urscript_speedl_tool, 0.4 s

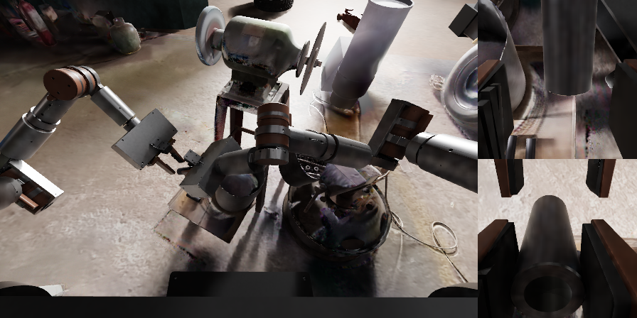R -134 469 306, -66 66 35, 46 -1 89, 21. L -186 486 334, 57 77 -29, -45 -1 -89, 36. Base. Camera 856, 0 81 59, 100 1 0

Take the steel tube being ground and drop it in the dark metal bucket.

speedl(in_tool([0.000, -0.002, -0.011, 0.00, 0.00, 0.00]), a=5) # right
rq_move(201) # right
speedl(in_tool([-0.006, -0.001, -0.017, 0.01, -0.01, 0.00]), a=5) # left
rq_move(144) # left
set_base([0.000, 0.000, 0.000])
